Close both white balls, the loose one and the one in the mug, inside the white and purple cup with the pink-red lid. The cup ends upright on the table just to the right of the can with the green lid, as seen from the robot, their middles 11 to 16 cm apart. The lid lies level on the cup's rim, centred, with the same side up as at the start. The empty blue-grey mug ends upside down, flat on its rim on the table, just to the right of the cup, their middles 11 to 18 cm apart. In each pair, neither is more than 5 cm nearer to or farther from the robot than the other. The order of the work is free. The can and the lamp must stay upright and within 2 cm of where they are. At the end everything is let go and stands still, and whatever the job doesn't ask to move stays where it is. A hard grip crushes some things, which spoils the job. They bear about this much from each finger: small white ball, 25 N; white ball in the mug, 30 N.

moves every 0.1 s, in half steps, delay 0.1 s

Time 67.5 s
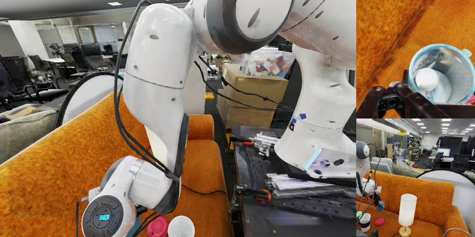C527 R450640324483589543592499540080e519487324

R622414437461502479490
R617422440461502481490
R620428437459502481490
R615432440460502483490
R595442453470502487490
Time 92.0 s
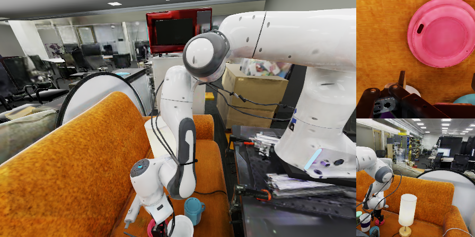C527 R482674329520598495520501598088e521513365

R498498510
R501500506
hold
hold
hold
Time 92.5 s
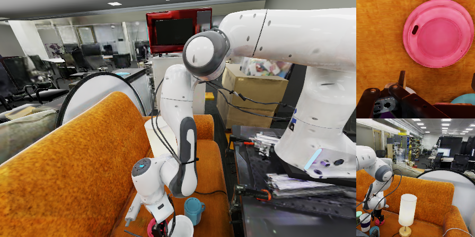C527 R482674331518598497521499598088e520512365

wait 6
R496512499
R494524501
R494524501
R492534501
R490540498
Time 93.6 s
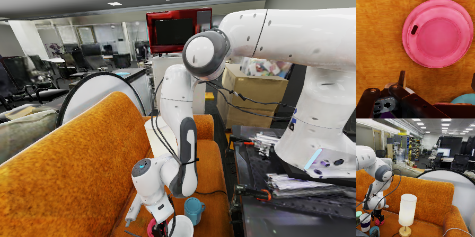C527 R482674331518598497521499598088e520512364

R490542496
R490544496
R490540496e500540478
R488540498e500538476
R488538496
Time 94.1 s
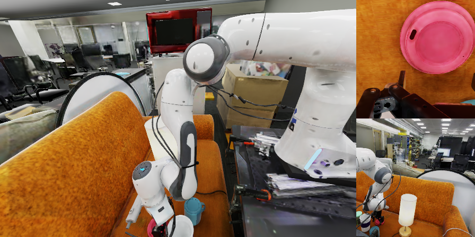C527 R482678332518598498522498598088e521515363

R487534494
R489530492
R493526495
R495522495
R495520495
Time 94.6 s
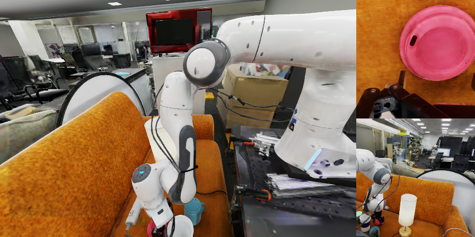C527 R481680331518598499522498598088e520518361

R495520495
R495518495
R497514495
R497508495
R499502496
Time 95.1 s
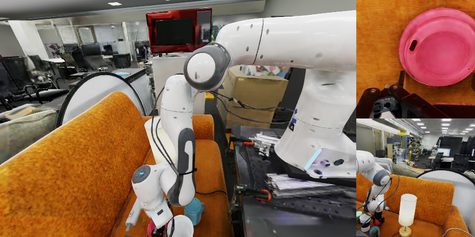C527 R481683331518598497521499598088e521520361

R499498496
R498494498
R500494498
R500494498
R502496498
R502496498
R502496500
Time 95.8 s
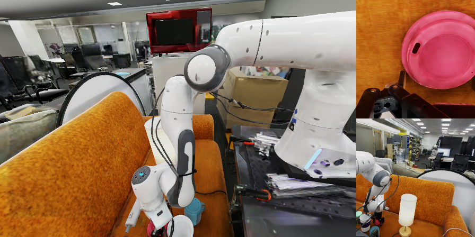C527 R480683331518598497521500598088e521521360

R504496501
R504496503
R493496503
R485494506
R483494507
R485496508
R492498509502500498460
R499500508503500496460
R501500506503500496460
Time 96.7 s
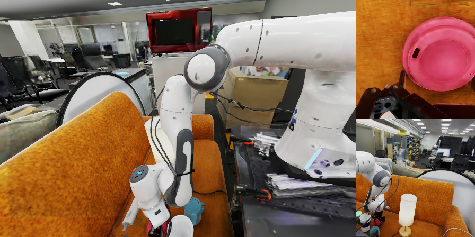C527 R478682331517599496522500598087e521520361

R501500506
R501502506
R501502506
R501502504
R502502502
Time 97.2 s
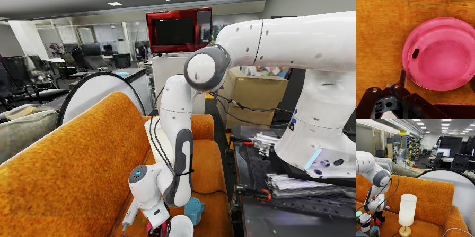C527 R478682331518598497522499598086e521520361

R502502502
R509486508
R516470513
R517434517500502500490e490424513
R519402521500504500490e491390521
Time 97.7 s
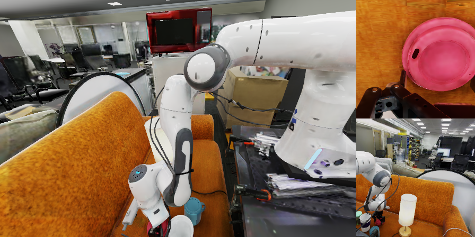C527 R478681332518598497522499597086e521517362

R522364524498506500490
R528338525498510500490
R543324521498514500490
R545360511498512502490
R554360505498514502490
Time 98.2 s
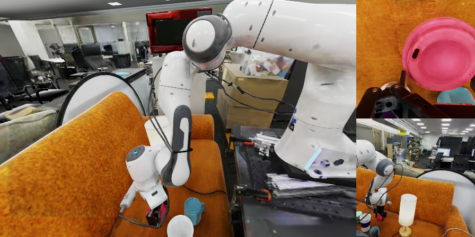C527 R479659338519598496526499597086e521499367

R574366492498520502490
R590360482496526499490
R603382468496530499490
R604408460496532501490
R599434455498530502490
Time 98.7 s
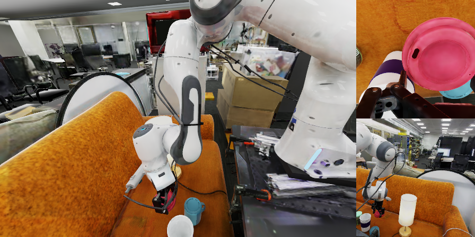C527 R491641335520598491536501593086e525480370

R577456462498524502490
R560472467500522502490
R541480470501522504490
R533484471501520504490
R527486472501518504490
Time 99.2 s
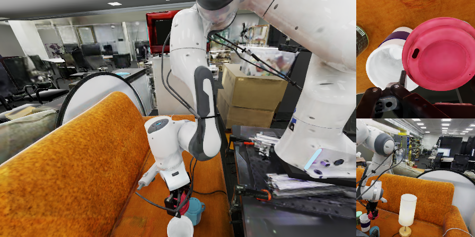C527 R502638328520597487547502588086e527474369

R520486477501516504490
R517486481501516504490
R512484490503512505490
R508482489501512504490
R504480487501512504490
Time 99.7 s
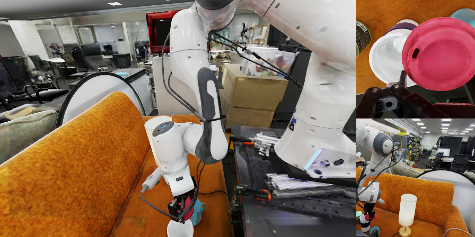C527 R505639325520597486551502586086e526474366

R503478482501514504490
R503478484501514504490
R504478487501512504490
R504480490501508506490
R503482494501508506490
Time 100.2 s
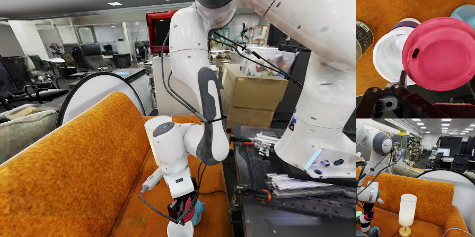C527 R505638323520597485554502584086e526473365

R503482496501508504490
R502484498501506504490
R502484500501504504490
R502488500
R502492500
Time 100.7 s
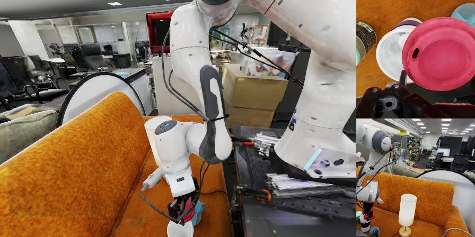C527 R505636322517597485556503582086e526472364

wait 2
R500504500
R500506500
R498506500
R498506498
R498506498
R498506498
R498506498
R495504481
R493504466
R488504447
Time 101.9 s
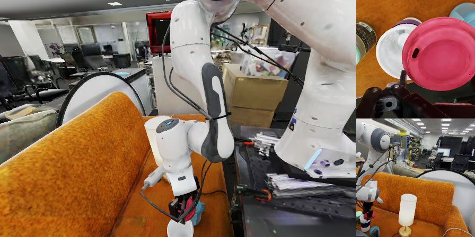C527 R505635322517597485556503583086e526470362

R484504437502502500490
R483504442
R483514453
R485520465
R488526476
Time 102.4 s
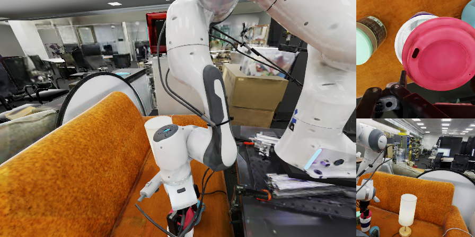C527 R504636313516598486555502583086e524472356

R489528482500504500490
R490526486
R491526490
R491524492
R491526494
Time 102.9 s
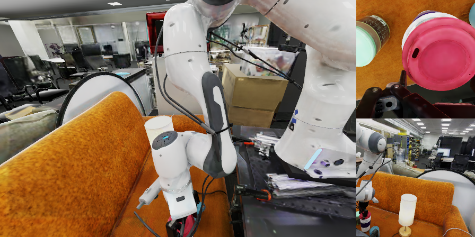C527 R504639311516598486556502583086e522475354

R490522496
R490518496
R492512499
R492508499
R492506499
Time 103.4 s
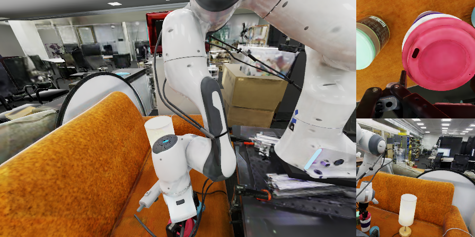C527 R504641310516598486556502583086e521477353

R492506499
R494506497
R496504497
hold
hold
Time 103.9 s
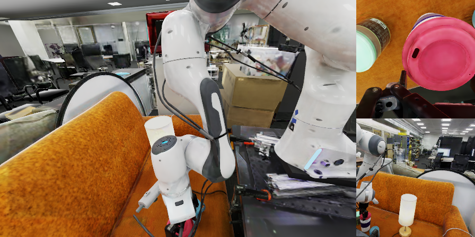C527 R503642310516598486557502582086e521477353

hold
hold
hold
R500498500500498500514
hold
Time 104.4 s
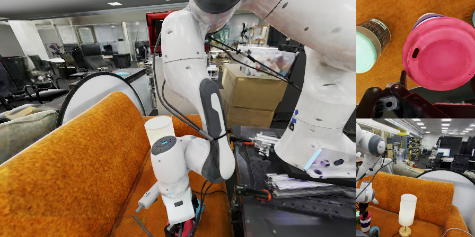C527 R503642310516598486557502582086e521477352

hold
hold
hold
hold
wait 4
R511490494
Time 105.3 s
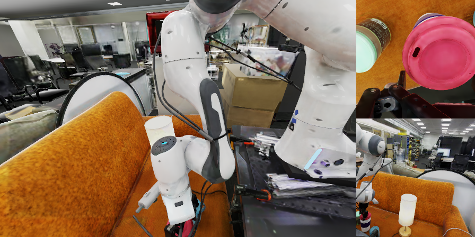C527 R503642310516598486557502582088e521477352

R522482487
R534454479
R542428477
R537408484
R530398489
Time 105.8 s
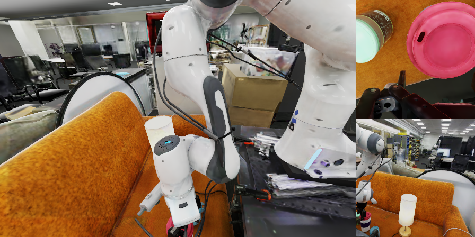C527 R506638306516598486554503584088e522473350

R523410498504506501500
R521426506504506499500
R523450510505506497500
R523468510503506494500
R519480507503506494500
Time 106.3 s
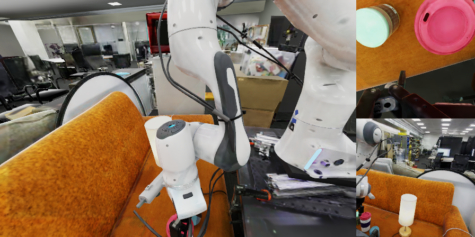C527 R507627305514598486554504584088e526463350

R517488507503506494500
R515490505503506496500
R515490505503506496500
R512488504503506496500
R508490503
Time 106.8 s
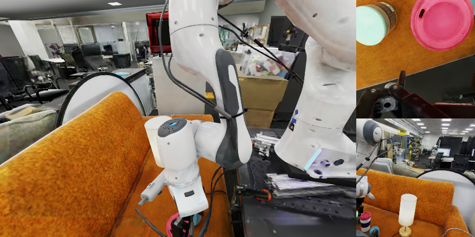C527 R508626306515598486556503583088e527462350

R502492502
R500496502
hold
hold
hold
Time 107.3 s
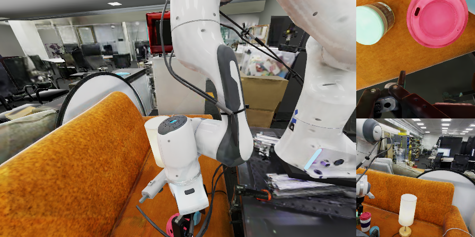C527 R509625306516598487557502582088e528461351

hold
hold
hold
hold
hold
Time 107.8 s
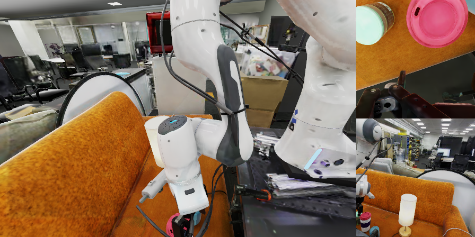C527 R509625306516598487557502582088e528461351

hold
hold
hold
hold
hold
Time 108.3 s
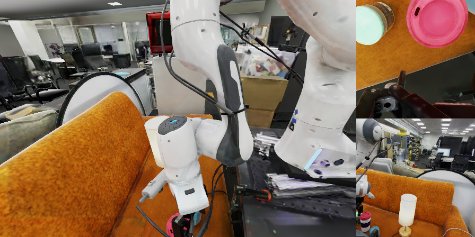C527 R509625306516598487557502582088e528461351

done
